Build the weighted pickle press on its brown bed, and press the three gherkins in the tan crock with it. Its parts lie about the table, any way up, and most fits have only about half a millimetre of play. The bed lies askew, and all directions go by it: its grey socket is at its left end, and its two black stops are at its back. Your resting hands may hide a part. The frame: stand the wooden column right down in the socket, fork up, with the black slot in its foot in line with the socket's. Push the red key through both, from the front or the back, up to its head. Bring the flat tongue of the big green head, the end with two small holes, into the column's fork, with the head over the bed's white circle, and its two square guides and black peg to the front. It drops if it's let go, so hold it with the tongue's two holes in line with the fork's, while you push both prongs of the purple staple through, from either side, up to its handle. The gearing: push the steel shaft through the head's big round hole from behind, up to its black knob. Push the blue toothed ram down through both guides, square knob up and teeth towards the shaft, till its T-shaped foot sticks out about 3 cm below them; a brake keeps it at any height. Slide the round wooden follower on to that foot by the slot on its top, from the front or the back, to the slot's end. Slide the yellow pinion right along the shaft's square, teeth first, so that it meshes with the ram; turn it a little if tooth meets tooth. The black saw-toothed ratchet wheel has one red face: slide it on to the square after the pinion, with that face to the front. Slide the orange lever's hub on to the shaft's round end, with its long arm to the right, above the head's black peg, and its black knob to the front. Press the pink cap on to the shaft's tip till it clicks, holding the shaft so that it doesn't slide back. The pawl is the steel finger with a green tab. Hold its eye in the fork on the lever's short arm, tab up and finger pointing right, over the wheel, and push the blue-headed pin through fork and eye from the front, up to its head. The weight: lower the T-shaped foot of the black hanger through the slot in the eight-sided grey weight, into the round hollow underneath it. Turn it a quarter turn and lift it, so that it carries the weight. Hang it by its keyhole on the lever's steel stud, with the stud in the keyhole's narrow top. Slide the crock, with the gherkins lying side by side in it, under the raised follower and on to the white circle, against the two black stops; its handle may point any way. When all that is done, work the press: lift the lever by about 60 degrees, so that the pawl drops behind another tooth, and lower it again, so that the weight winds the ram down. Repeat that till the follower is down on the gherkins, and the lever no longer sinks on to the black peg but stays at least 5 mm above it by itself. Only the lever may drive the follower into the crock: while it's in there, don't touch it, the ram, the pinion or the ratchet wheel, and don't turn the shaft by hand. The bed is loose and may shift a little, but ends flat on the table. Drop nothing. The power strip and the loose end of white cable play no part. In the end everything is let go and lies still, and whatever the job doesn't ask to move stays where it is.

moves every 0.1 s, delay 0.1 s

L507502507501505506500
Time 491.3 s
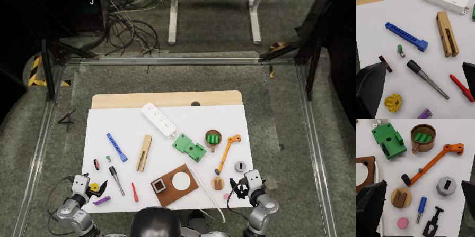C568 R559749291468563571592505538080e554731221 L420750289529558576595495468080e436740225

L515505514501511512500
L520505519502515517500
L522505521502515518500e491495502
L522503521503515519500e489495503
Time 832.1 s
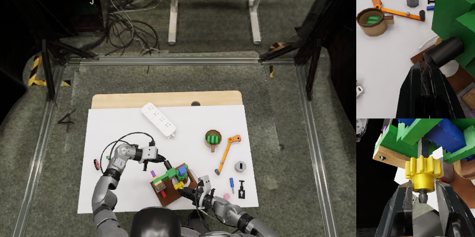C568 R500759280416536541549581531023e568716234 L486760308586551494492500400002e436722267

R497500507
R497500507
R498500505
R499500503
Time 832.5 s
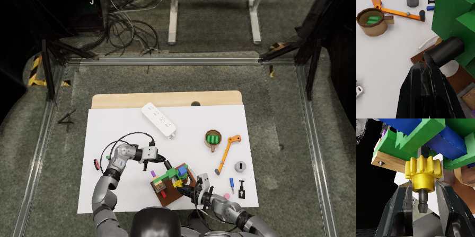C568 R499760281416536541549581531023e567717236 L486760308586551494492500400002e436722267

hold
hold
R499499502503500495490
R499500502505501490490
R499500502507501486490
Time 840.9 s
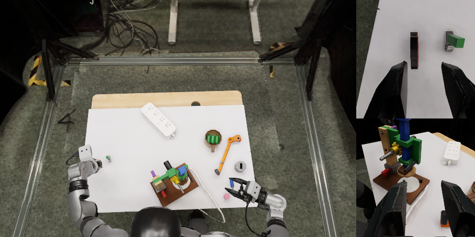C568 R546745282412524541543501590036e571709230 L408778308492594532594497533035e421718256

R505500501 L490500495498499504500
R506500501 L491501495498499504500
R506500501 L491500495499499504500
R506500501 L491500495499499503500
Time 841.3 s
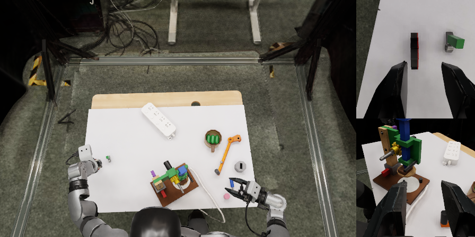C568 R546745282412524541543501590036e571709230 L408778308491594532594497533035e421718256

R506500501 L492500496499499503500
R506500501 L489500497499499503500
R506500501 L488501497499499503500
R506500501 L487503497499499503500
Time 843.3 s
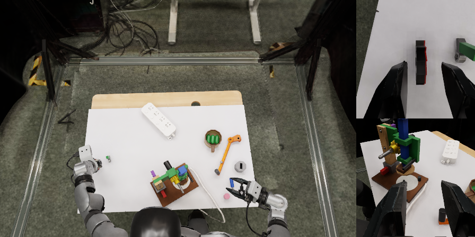C568 R547745282413525542543500590036e571708230 L405785311492594533594496534035e427718263

L489501494497499505500
L490501493497499505500e498500498
L490500494498500504500
L491499495499499503500
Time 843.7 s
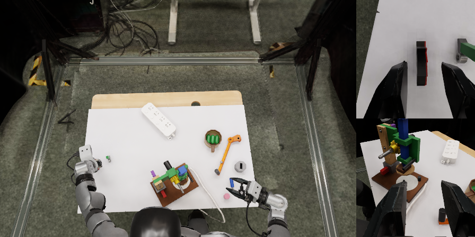C568 R547745282413525542543500590036e571708230 L405785310491594532594498533035e427717264

L490500494498499503500
L490499495499499503500
L490500494498499503500
L491500495498499503500
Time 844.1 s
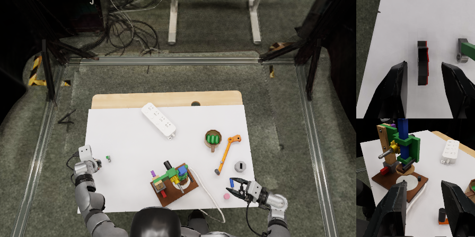C568 R547745282413525542543500590036e571708230 L405785310491594532594498533035e427717263

L491500495498499503500
L491500495498499504500
L492500495498499504500
L492500495498499503500
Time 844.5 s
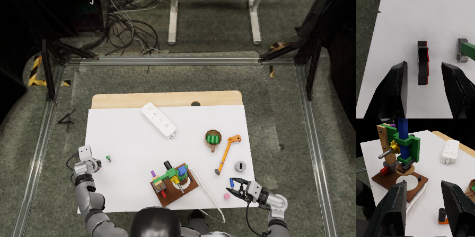C568 R547745282413525542543500590036e571708230 L405785310490594532594498533035e427717263

L491501494498499502500
L490501494498499503500
L490501495498499504500
L491500496498500504500
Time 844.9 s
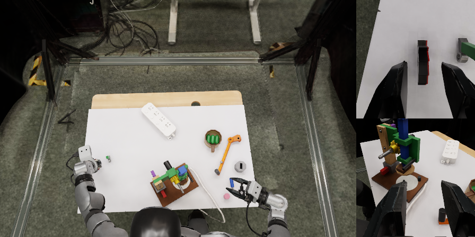C568 R547745282413525542543500590036e571708230 L405785310491594532594497534035e427717263

L492500495498500504500
L490500495498500504500
L491500495498500503500
L489500494498498504500
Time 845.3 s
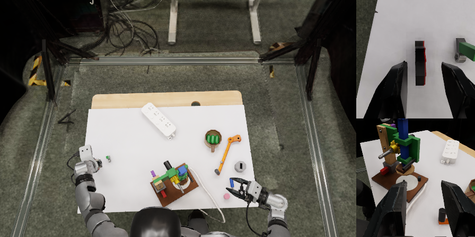C568 R547745282413525542543500590036e571708230 L405785310491594532594497534035e427718263

L490501494498499504500
L492500495498500504500
L490499495498499503500
L489499494498499503500
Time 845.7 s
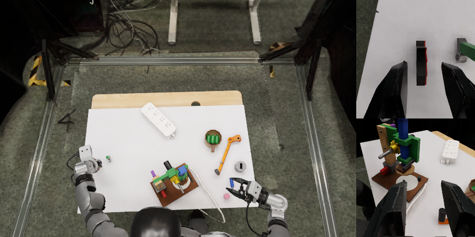C568 R547745282413525542543500590036e571708230 L405785310491594532594498533035e427717263

L487498493498499504500
L488499494498499504500
L488499494498499504500
L490500494498499503465
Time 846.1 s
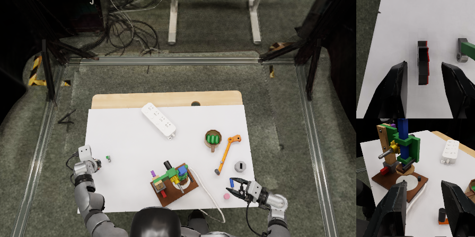C568 R547745282413525542543500590036e571708230 L404785310491594532594498534035e427717263

L491500495498499503465
L490500495498499504479
L490500494498499504492
L491500495498500504492
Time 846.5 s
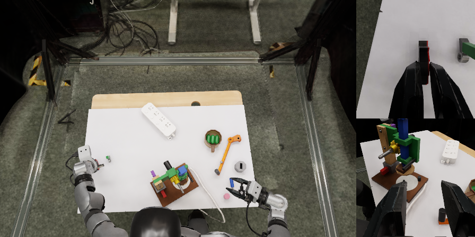C568 R547745282413525542543500590036e571708230 L404785310491594532594498534010e427717263

L491500495498500503492
L490500494498499503492
L491500494498499503492
L491500495498499504492
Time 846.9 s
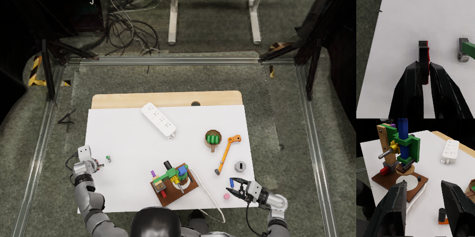C568 R547745282413525542543500590036e571708230 L405785310491594532594497533010e427717263

L490500495498499504492
L489500494498499504492
L490500494498499503492
L491500495498499503492
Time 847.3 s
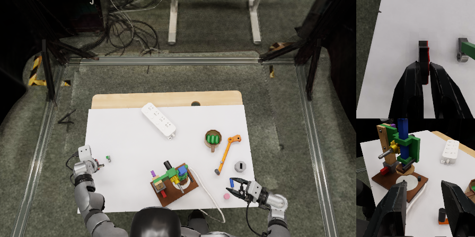C568 R547745282413525542543500590036e571708230 L405785310491594532594498533010e427717263

L490500494498499504492
L490500495498499504492
L491500496499500503491
L490500494498499503491
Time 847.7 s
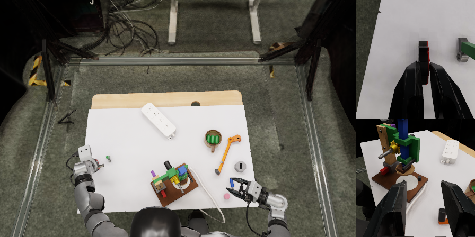C568 R547745282413525542543500590036e571708230 L404785310491594532594498534010e427717263

L490500495498499504492
L490500494498499504492
L490500494498499504492
L491500495498499503492
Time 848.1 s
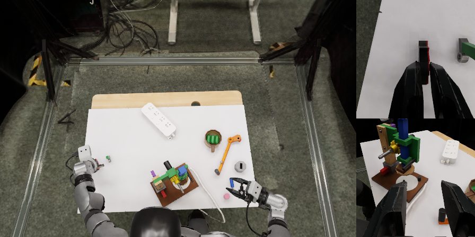C568 R547745282413525542543500590036e571708230 L405785310491594532594498533010e427717263

L491500495498499503492
L490500494498499503492
L491500495498500504491
L491500495498499504492
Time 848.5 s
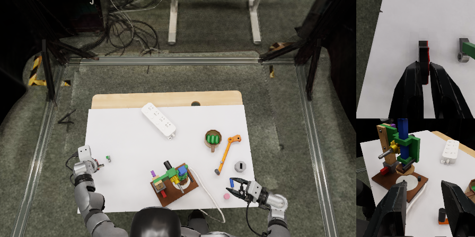C568 R547745282413525542543500590036e571708230 L405785310491594532594498533010e427717263

L489500494498499504491
L490500494498499503492
L490501494498499503491
L489501494498499504491
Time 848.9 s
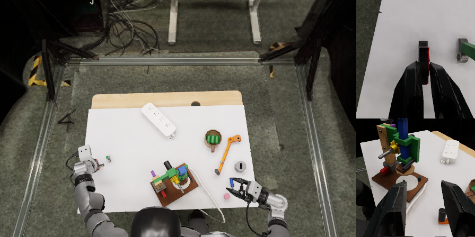C568 R547745282413525542543500590036e571708230 L405785310491594532594497534010e427717263

L490500495498499504492
L491500495498500504491
L491500495498500504491
R491499512500497498500 L492493495498500504492
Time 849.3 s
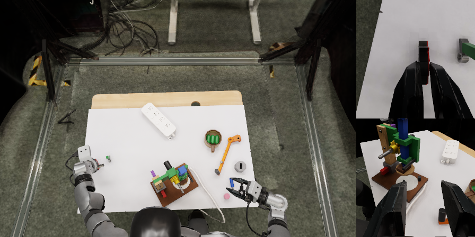C568 R547745282413525542543500590036e571708231 L405785310491594533594497534010e426717263

R482498523500494495500 L491486493498500504492
R475500528498492493500 L492481494498500503491
R471504525496491492500 L498483494499504503491
R470505525496491492500 L502488491498507503491
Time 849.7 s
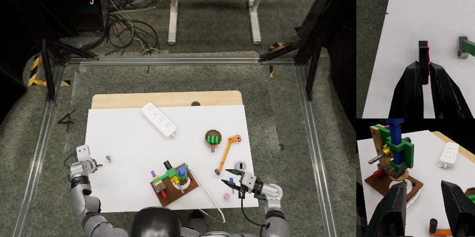C568 R540743292412530537537496593036e571708237 L404780309490594531595500531010e423717259

R470506525497491491500 L504490489499510504491
R469507524497490491486 L508492491499512504491
R467508523497490491486 L510493491499513505491
R468508522497490490491 L510494492499514505491
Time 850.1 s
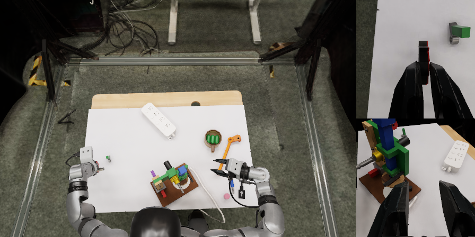C568 R529744301412539526526494596024e568708246 L409779306493595532599502517010e419717254

R468509521497490489485 L510496491499514506492
R467510521497490489486 L510497490499514506492
R468510520497490489492 L511499490499514505492
R467512518498490488500 L509498490499514505492
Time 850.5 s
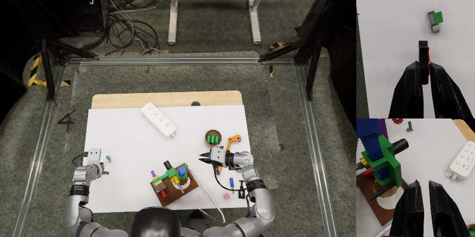C568 R517746309414549516514494599008e563710257 L415778304496595532600505499010e418718251

R466512517498489488500 L510499491499515505492
R467512514498489488500 L508499491499514506491
R467513512498489488500 L508500491499515507491
R466514510499489487500 L507500491500515507492
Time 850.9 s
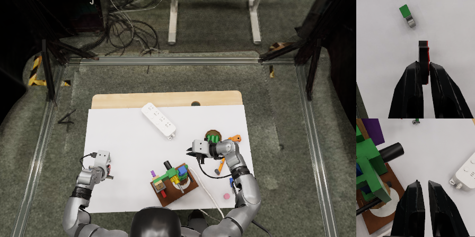C568 R505750314419559504501495600008e553711268 L422778301500595531598506481010e417717249

R467512509499489488500 L506500492500514506491
R468513507500489488500 L507500492500515506492
R466515505500488488500 L509500491500516506491
R472512503500489489500 L505500493500513506492
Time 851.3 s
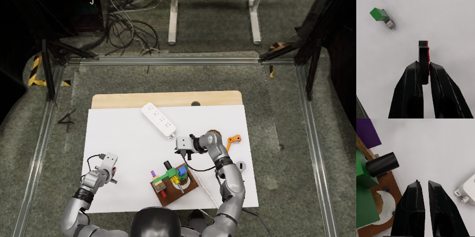C568 R492754316427568493488498599008e540711275 L428778298504595530592508462010e416716248

R477511501501491490500 L508500493500515506491
R479511499501491490500 L509500491500518506491
R479510493501491491500 L511499490501521506492
R487507491501493492500 L512500490501522506491e498498497
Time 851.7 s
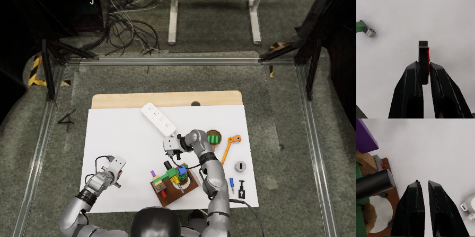C568 R483759314434573485478501598008e530710278 L435778295509596527582509443010e415715248

R500502489502496494500 L511500490501522506491e498498498
R498500485502495497500 L510500491501522506492
R498497489502496498500 L508500489500523505492
R491495494502495500500 L507500491501523504491
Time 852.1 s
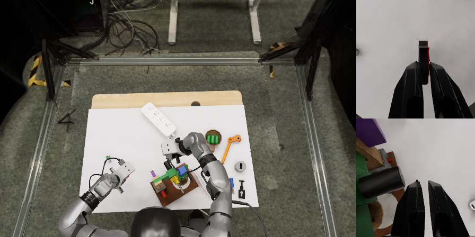C568 R487761310438577484477502597008e533711277 L441778291514596523563509423010e415714248

R491495498502497500500 L505500489501523504492
R493496500502497500500 L505500488501522503491
R494495500502497500500 L503499487500522502492
R494496500502497500500 L502498487500523501491
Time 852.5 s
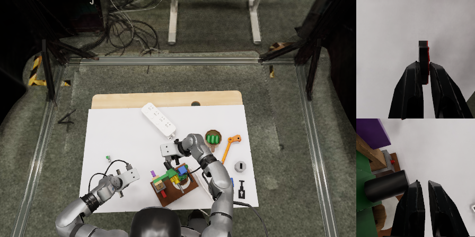C568 R486761310438577484477502597008e534711277 L445778287520596517540508409010e414711248

R494495500502497500500 L502496485500523500491
R494495500502498500500 L502495483499523498491
R494496500 L510490479498517494491
R494496500 L517486476498512491491
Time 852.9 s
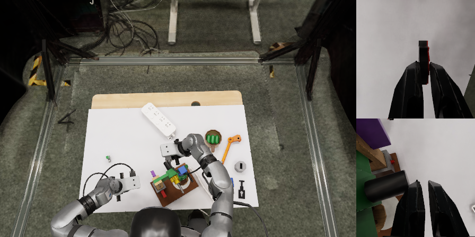C568 R486761310438577484476501597008e534711277 L448776281528596509515505401010e412707246

R494496500 L518487478498507492491
R494496500501497500500 L524487482499501491491
R494496500501497500500 L530487486500496491491
R494496501 L533487486500493491491
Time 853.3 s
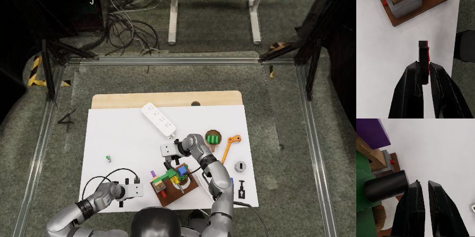C568 R486761310438577484477502597007e534711277 L457771274540592505510501401010e411705244

R494495501502497500500 L521492491500494494491e501509497
R494494501502497500500 L522493492500493495491e502514498
R494494501502497500500 L526491494501491495491
R494494501502497500500 L533488493502490493492
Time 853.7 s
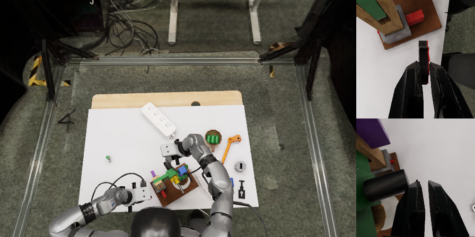C568 R486761310438577484477502597007e534711277 L469767271548587508517500401010e413710244

R494494500502497500500 L532490491501489494491
R494494501502497500500 L533490491500489494492
R493494501502497500500 L523493493500492496491
R493495501502498500500 L520495493500492497491
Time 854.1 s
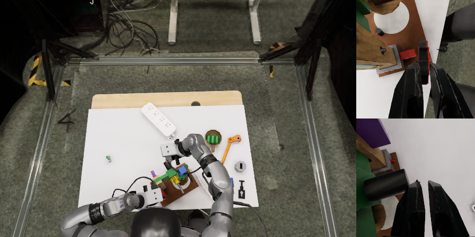C568 R486761310438577484477502597007e534711277 L482763268556582514527499404010e418720247

R493494501502498500500 L522495494501490497491
R493494501502497500500 L531492493501490495492
R494495500502497500500 L526494494501490497492e530525506
R494495501502497500500 L523496495501491497491e525516507
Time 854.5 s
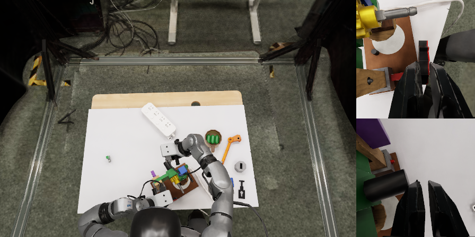C568 R486761310438577484477502597007e534711277 L494759267560576523536499407010e427730249

R494494501502497500500 L520499495500492498491
R494494501502497500500 L520498494499493497491
R493494501502497500500 L515499496499495499491
R493494501502497500500 L510500500499496499491e507500507
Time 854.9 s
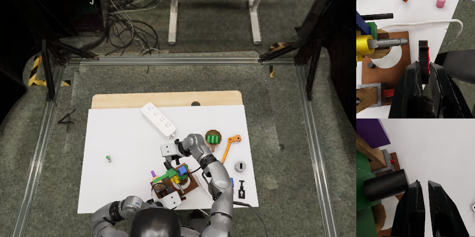C568 R486761310438577484477502597007e534711277 L501757267561573529544499410010e434734251

R493494501502498500500 L507501502500497499492e503497507
R493494501502497500500 L505502503500496499492
R493494501502497500500 L506502503500496500491
R493494501502497500500 L505501505501496500491
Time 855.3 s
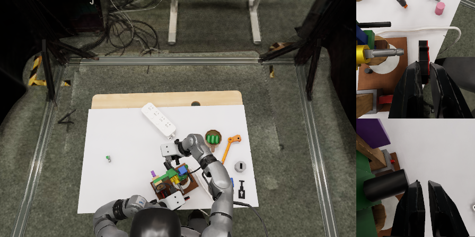C568 R486761310438577484477502597007e534711277 L504756268562572531546498411010e436734253

R493494501502497500500 L504501505500497500491
R493494501502497500500 L504501504500497500491
R493494501502497500500 L503501503
R494494501502497500500 L501502501
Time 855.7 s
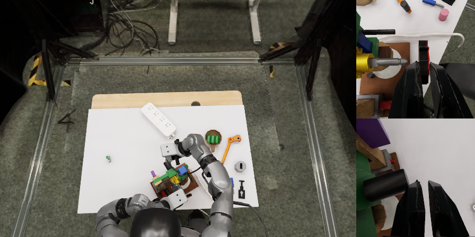C568 R486761310438577484477502597007e533711277 L506755270562571533548499412010e438735254

R493494501502497500500 L499503499
R495496500 L499503498
R496496500 L499502498
R496496501 L499502499
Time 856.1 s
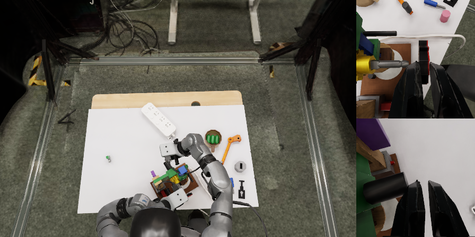C568 R485761310438577483476501597007e533711277 L506755270562571534549499413010e439735254

R497497501 L499503498
R497497501 L499503499
R496496501 L499503499
R496497501 L499503499
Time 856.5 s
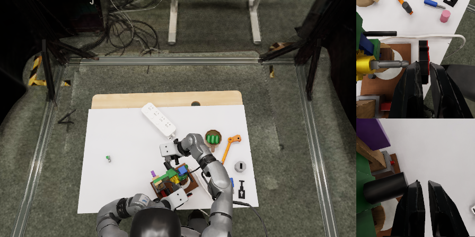C568 R485761310438577483476501597007e533711277 L506755270562571534549499413010e439735254

R497497501 L499503499
R496497500 L499503499
R496496500 L499503499
R496496500 L498503499
R497497501 L498503499
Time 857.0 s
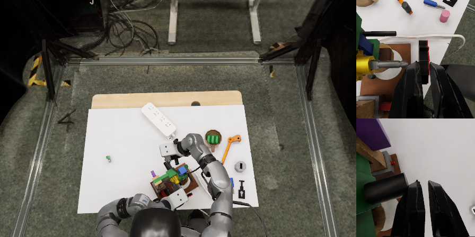C568 R485761310438577483475502597007e533711277 L506755270562571533548499413010e439735254

R497497501 L498502500
R497497501 L498503500
R497497501 L498503500
R497497501 L498503500
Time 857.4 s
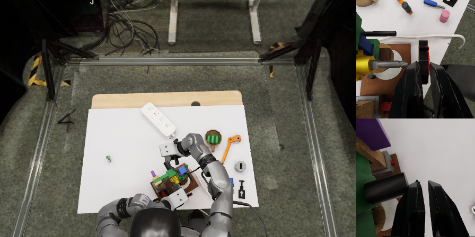C568 R485761310438577483475501597007e533711277 L506755270562571533548499413010e439735254

R497497501 L498503500
R497497501 L498503500
R497497501 L498502500
R497497501 L499502499
R498498500 L499502499
R498499500 L499502500
R498499500 L499502499
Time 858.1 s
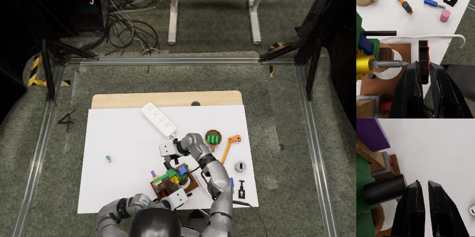C568 R485760310438577483475501597007e533711277 L506755270562571534549499413010e439735254

R498499500 L499502499
R498498497 L498502501
R498497495 L497502503501499501491
R498497495 L497502503
R498499496 L496502505503498501491
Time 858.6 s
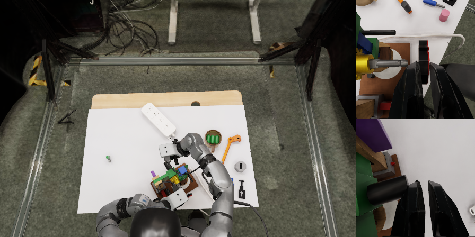C568 R485759309439577484474500597007e534710277 L506756270561571533549499413010e438735254

R498500497 L496501506503498501491
R499500498 L496501505502498501491
R499501498 L498501503
R499501498 L498500502
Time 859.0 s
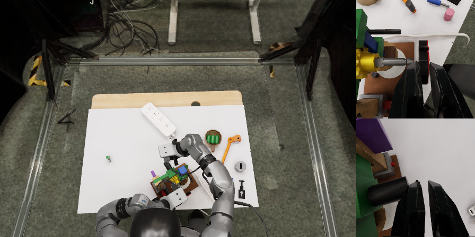C568 R484759309439577484475500597007e535710277 L505756272560571536550501413010e438735254

R500501498 L499501501
R499501498 L499501501
R499501498 L499501501
R499501498
hold
R499501498
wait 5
L499500501
L498500502
L498500503501500501491
L497499505
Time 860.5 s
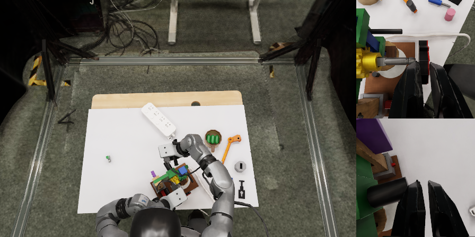C568 R484759309438577484475500597007e535711277 L504756272560572536550501413010e438735254

L497499506502499501491
L498499505
L497499506
L496499509
